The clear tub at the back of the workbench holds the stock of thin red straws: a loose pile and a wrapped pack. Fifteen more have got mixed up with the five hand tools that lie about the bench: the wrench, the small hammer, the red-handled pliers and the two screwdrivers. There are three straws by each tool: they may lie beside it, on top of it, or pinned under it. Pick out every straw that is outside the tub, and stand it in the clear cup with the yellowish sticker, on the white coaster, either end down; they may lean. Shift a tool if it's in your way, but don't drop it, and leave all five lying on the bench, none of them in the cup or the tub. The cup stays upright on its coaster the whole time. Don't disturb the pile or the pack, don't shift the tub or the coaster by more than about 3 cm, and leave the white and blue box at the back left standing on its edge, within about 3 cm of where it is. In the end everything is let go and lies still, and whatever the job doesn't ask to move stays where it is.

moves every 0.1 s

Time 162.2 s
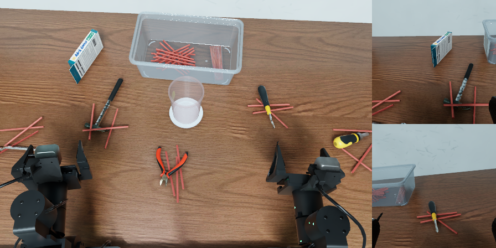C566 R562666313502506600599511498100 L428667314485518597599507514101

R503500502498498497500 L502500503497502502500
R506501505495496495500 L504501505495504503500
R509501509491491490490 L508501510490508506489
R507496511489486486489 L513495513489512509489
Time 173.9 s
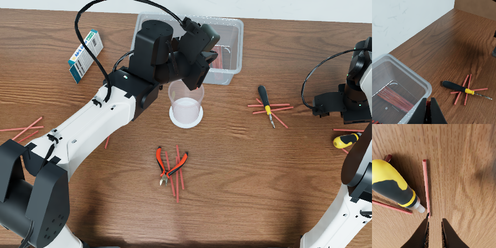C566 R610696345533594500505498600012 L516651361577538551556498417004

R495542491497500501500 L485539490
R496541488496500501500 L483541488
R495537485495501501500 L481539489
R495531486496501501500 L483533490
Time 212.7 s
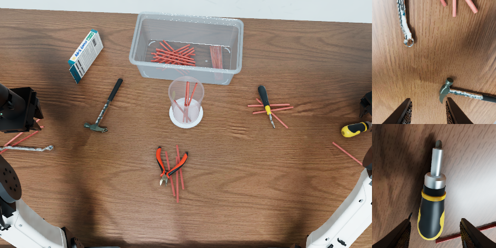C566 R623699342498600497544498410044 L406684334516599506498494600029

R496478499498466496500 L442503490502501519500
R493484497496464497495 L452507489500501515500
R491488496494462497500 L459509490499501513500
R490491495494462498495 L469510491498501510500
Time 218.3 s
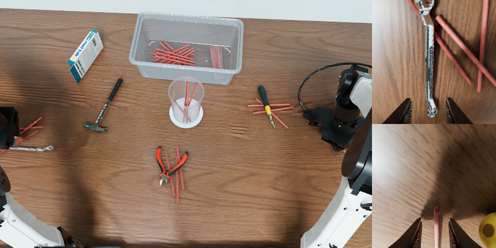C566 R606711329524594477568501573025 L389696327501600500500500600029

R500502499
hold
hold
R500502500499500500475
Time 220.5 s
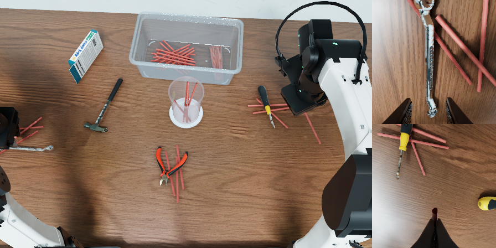C566 R567673344516597516591479535002 L389696327501600500500500600029

R432445526531531511498
R432439529533531512498
R435435530535532511498
R435435532536533512498
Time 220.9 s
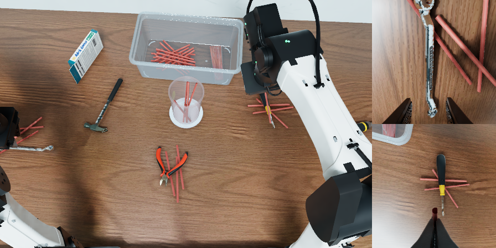C566 R542660354515590541598480508002 L389696327501600500500500600029

R436441531534533512498
R438454531530533512498
R440462529529532512498
R450469525526530511498
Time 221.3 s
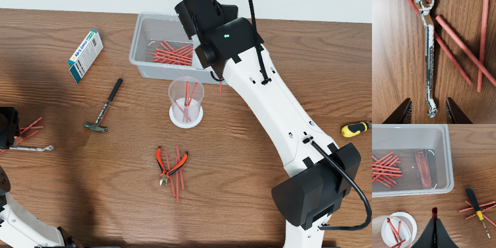C566 R517649365520577560597490480002 L389696327501600500500500600029

R458472521524528510498
R474484516519523506498
R483495511515519503498
R495495505510513501498
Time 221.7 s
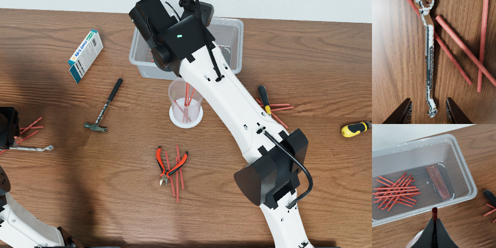C566 R506651369531570565592495462002 L389696327501600500500500600029

R501488504508509502498
R504482502508506503498
R504480502507504503498
R503482501506503503498
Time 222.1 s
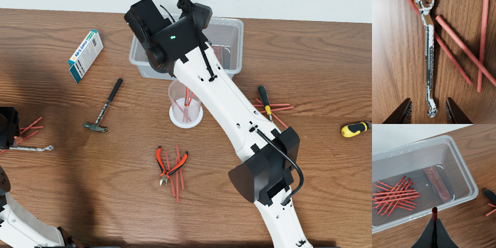C566 R506651370533568565591496458002 L389696327501600500500500600029

R503483500505503502498
R503484500505502502498
R502487500504502502498
R501492499
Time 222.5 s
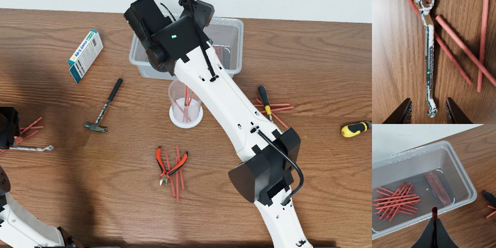C566 R506649371534566567589498455002 L389696327501600500500500600029

R501492499
R500493499
R500494499
R500497499
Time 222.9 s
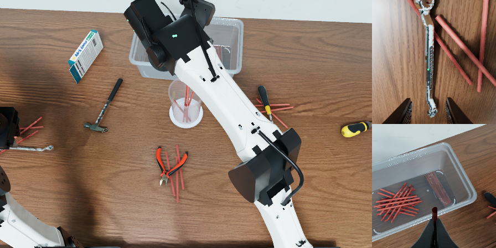C566 R506648371534566567589499455002 L389696327501600500500500600029

R500497499
R500497499
R500497499
R500498499
R500498499
R500498499
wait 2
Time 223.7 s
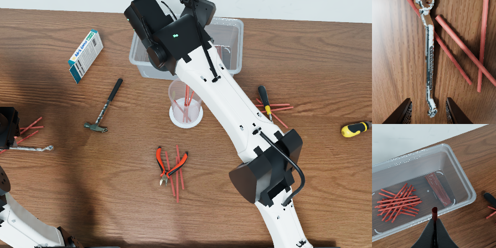C566 R506647370534565568589500455002 L389696327501600500500500600029

hold
hold
R499505495500499501498 L501500505499496501484
R498509491502499502498 L502500510499491502484
R496528485 L503500518499485503493
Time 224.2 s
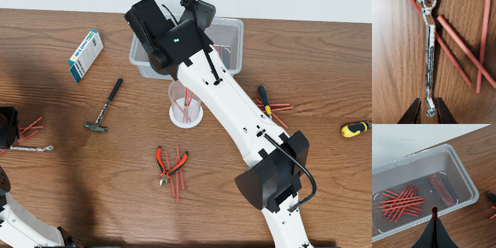C566 R505647369531564570590504456002 L389696328501600500495500600014

R495545482 L503501525499481503500
R495560480496501497498 L503503529498478504500
R495565481496501497498 L503509528497475504500
R496556483497502498498 L502511527496474504500
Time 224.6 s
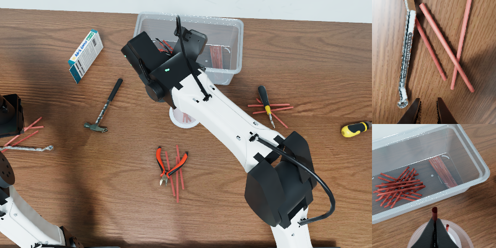C566 R502664363531565570590503457002 L391695336499600501477499597014

R499544485498502498498 L502510527496474504500
R501536490499502498498 L501511526496474505500
R502536492498502497498 L501513526496473505500
R504527494498502496498 L501516524496474505500
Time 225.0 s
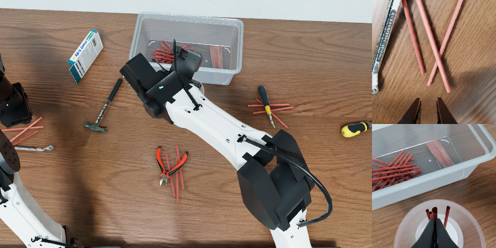C566 R501674360531566569590503457002 L393697344497600498454500589014

R504520497498502497498 L500519523496475505500
R504516499499501497498 L500522517496477505500
R504516499498501497498 L499523513496479505500
R504517498498501496498 L499525509497485504500
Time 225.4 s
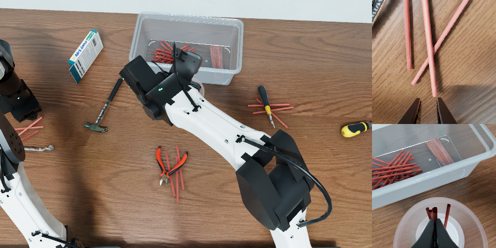C566 R500674360531565569590503456002 L393701347495600494436502577014

R504516498498501496498 L498527509498490504500
R504515498498501497498 L499526505498494503500
R502513499498500497498 L502526499496497502500
R501511500 L503523496495498501500
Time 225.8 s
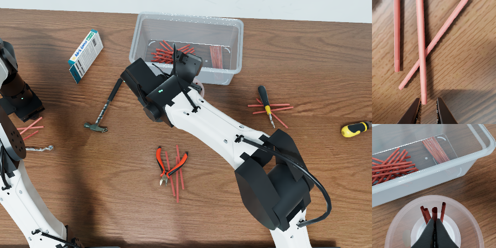C566 R501676359533565568590501456002 L393705349494600496432499573014

R500509501 L503520496495499501500
R500506500 L503518497495500502500
R500503500 L503517497495500501500
L503516498495500501500
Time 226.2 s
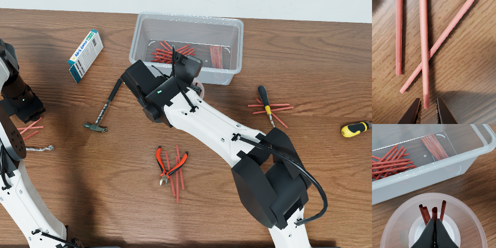C566 R502678359534565568590500456002 L393706349494600495431499573014

L502515498495500501500
L502513499496500501500
L500506500
hold
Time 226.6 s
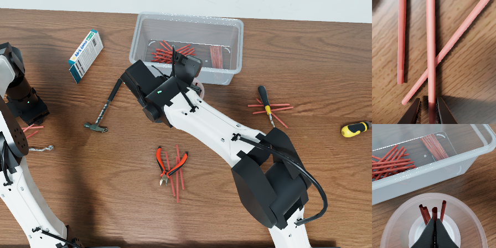C566 R501678359534565568590500456002 L394710348493599491431502573014

L499499502
L499499502
L499499502
L500499502
L500499502
L499499502
L499499502
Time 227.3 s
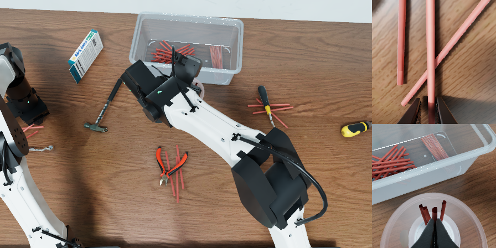C566 R501678359534565568590500456002 L393710348493599491431502573014

L499499502
hold
hold
hold
hold
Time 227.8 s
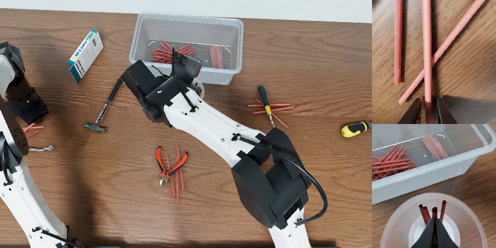C566 R502678359534565568590500456002 L393710348492599491431501573014

R500500500500501501516 L500500500500500500486
R500500500500500501516 L501500500500500500486
R500488500501500502511
R500475500502500502500
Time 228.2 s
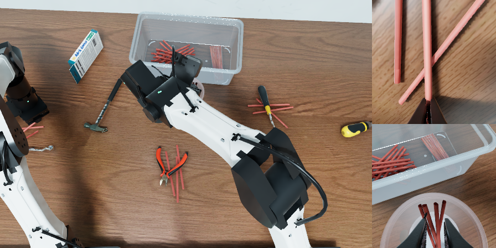C566 R502678359534566567590499456017 L393710348492599491431501573003

R507468502502500503500
R510459506503500504500
R518457510503498505506 L499482511504500502497
R526455514502497507506 L498464522508500503497
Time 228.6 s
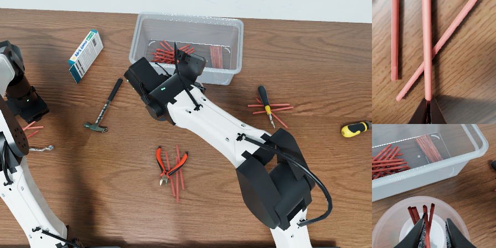C566 R505675359535566566590496457021 L393708350492599493432499573003

R533463515500494507506 L498453520507500503497
R536478511495491504500 L500450510505500502497
R535493509491488502505 L504447506503508503497
R532500508489485502500 L507441508503516505497
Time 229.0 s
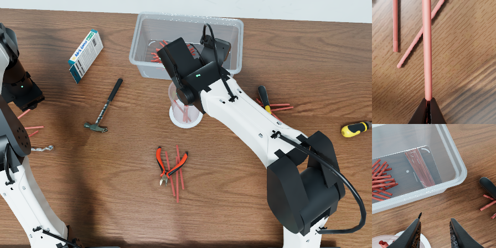C566 R519672364530570565592496461028 L394696354491599493434499575003

R533503509487483503506 L511441511502526506497
R535503510486481504505 L512445511500532507497
R536502511486479506507 L512456509498535507498
R535502510487477507505 L511465508496537507498
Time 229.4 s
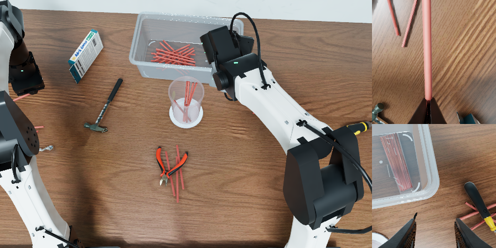C566 R534679368522581554596491473036 L400683357485599495459498591003

R529493512491477507506 L511474506493537506498
R523485514494477508500 L511480506492538506498
R518479516497478507500 L511486508492538506498
R516474520500479507500 L511489508491538507498
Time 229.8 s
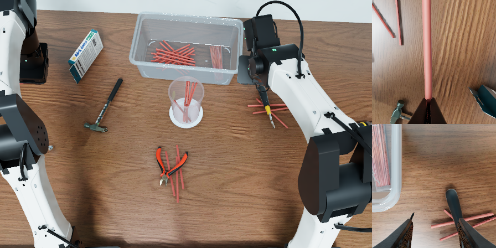C566 R547679371510587549599494490041 L406676360479598497495502600003

R517483521499480506500 L512488509491537507498
R519496520496480505500 L512487509491537508498
R516510516494481504500 L512488510491537508498
R511515514494482504500 L512489509490537508498
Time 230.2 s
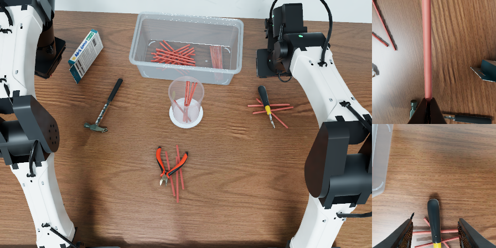C566 R556682375503590543600495505041 L412672364472596500530509595003

R503511510495484504500 L512490509489537509498
R498506509497487505500 L512490508489537509498
R495496508501491505500 L513491508489537509498
R495490508503494505500 L513490508489537509498
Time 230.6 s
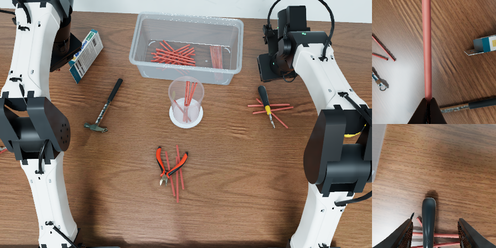C566 R557688376498593537599496516041 L418670367466594503561520577003

R495487507503496505500 L513490508488536510498
R496487508503498505500 L514491507488536511498
R496487508503498505500 L514492507488536511498
R497488507503499505500 L515492506487536511498
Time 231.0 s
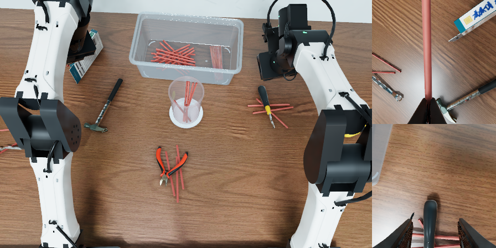C566 R556687377496592538598497518041 L425668369460591507582532548003

R498491504502499504500 L515491507487535512498
R498495502 L515490508487535512498
R498496502 L516491507487535513498
R499497501 L516491506486534513498
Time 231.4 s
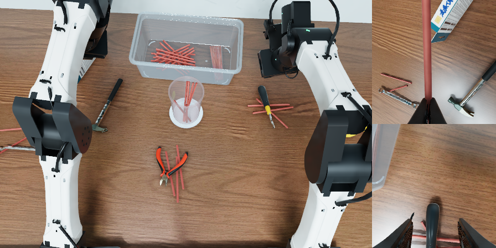C566 R556685378493592539598500518041 L432665371454588514589544514003

L516491504486534514498
L517491505486534514498
L517491503485534515498
L518490504486533515498
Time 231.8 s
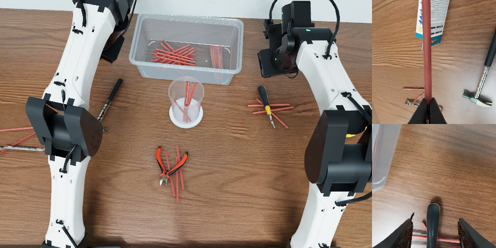C566 R556685378493592539598500519041 L440663372449584519581554478003

L518490504486533516498
L519489505486533516498
L519489503486532517498
L519488503486532517498
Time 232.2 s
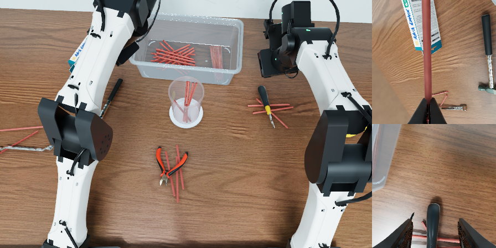C566 R556685378493592539598500519041 L447661373446580527561559447003

L519488502486531518498
L519487501485531518498
L520487500485531519498
L521486500486530519498
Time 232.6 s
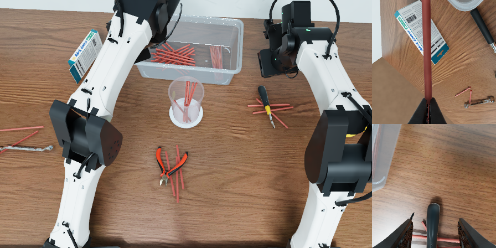C566 R556685378493592539598500519041 L456659373443575534530558424003

L521485500486530520498
L521485499486529521498
L521484498486529521498
L521483498487529521498
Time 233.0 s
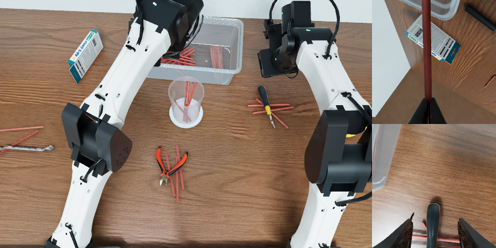C566 R556685378493592539598500519041 L465656373442569543495550413003

L521483497487528522498
L519482494486527523498
L517477493488525522498
L517476493490523520498
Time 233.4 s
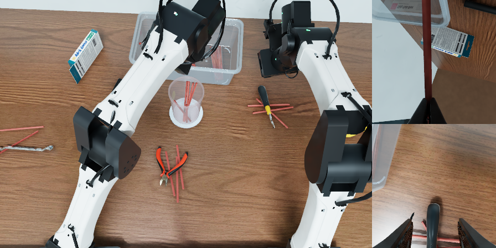C566 R556685378493592539598500519041 L473654372441563550462534414003

L515475493491521519498
L514474493492520518498
L513472493494519517498
L512472493494518516498
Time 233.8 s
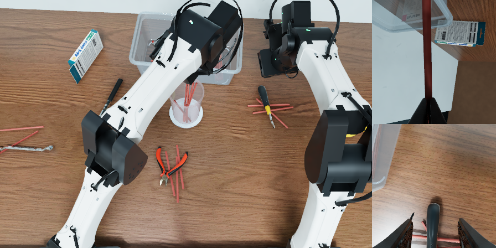C566 R556685378493592539598500519041 L481652371442558557440518422003

L508473491495515515498
L505474491496513514498
R500522492494500499500 L503477491496511513498
R501543483488500499500 L502481490494510513497
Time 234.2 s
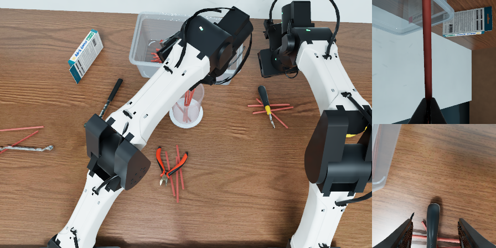C566 R556686378493592539598500519041 L485650370443555562429505430003

R501542484488500499500 L499483492496507510497
R500537485490500499500 L497484494499504506497
R500523489494500500500 L495484496501502503497
R500514492496500500500 L494485496
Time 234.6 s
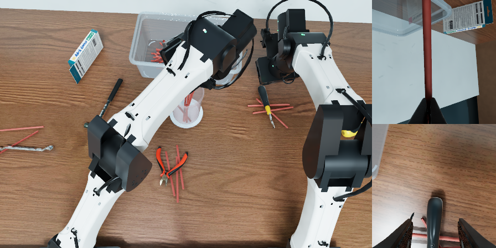C566 R556692375493594532598501518041 L486649369443553562426498433003

R500513493497500500500 L494485495
R500512494497500500500 L494485495
R500510495 L495486496
R500507497 L497489498
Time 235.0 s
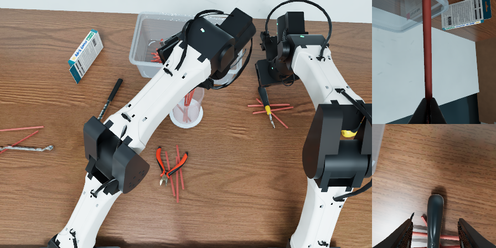C566 R556694374493595530598502518041 L485646368443552563425498434003

R500506498 L498495499
R500504499
R500502500 L500502500
hold
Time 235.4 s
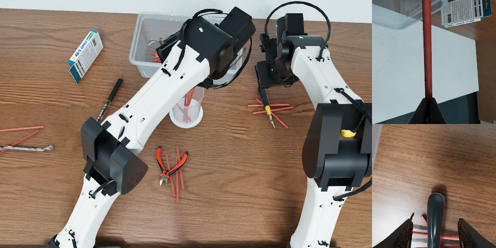C566 R556695373493595530598502518041 L484645368443552563425498434003

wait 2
R500509502 L502505496501500499498
R500518503 L504509492502500498498
R500527501 L508525488
R500531498498499499500 L511537485
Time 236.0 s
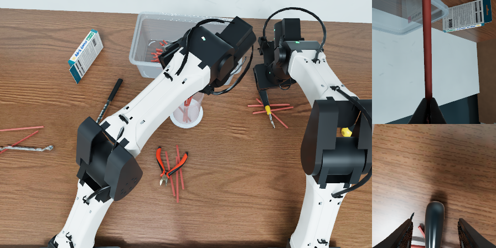C566 R556702375493595530598502518041 L486651366444552565424499435003

R501525497 L513547484
R501519496 L513551484
R500512496 L511543487
R500509496 L509535489502498498498
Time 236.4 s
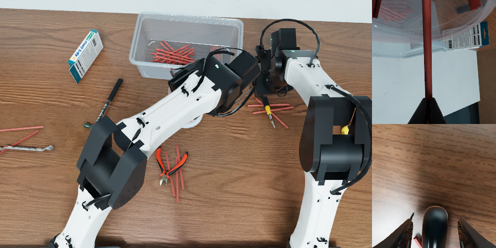C566 R556708374493595529598502519041 L490666361444552565424498435003

R500506497 L506533493501498499498
R500502499 L504535495499498501498
L502527497
L502522498
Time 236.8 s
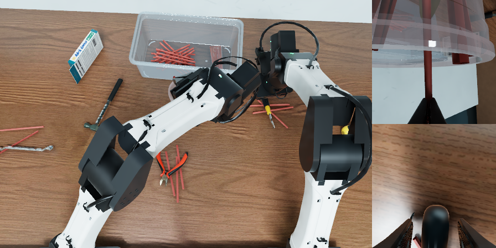C566 R556709373493595529598502519041 L491670359444552565424500435003

L501520499
L501520500498499502498
L501520500498499502498
L501520500498499503498
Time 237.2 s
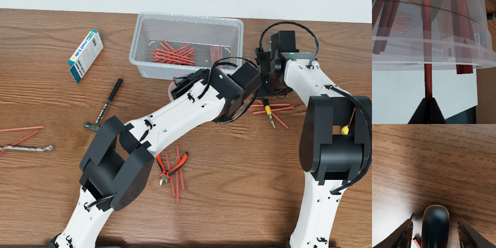C566 R556710373493595529598502519041 L491672359444552565425500434003

L500518499498499502498
L500510499
L500502500
hold
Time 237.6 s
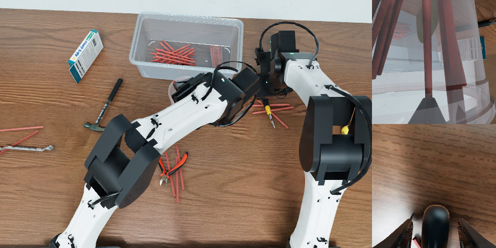C566 R556710373493595529598502519041 L491676359442552563425498434003

hold
hold
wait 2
R500499500500500500468 L501499500500500500517
R500499500500500500468 L501499500500500500517
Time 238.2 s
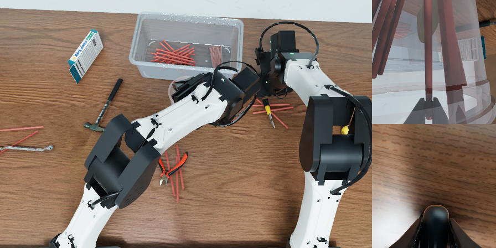C566 R556710373493595529598501519023 L491676359443552563425498434013

R500499501500500500485 L500484500501500499511
R500499500500500500488 L500470500502500498500
R500486508503500500488 L495458499503500497500
R500473515505500501488 L489451497504499495500
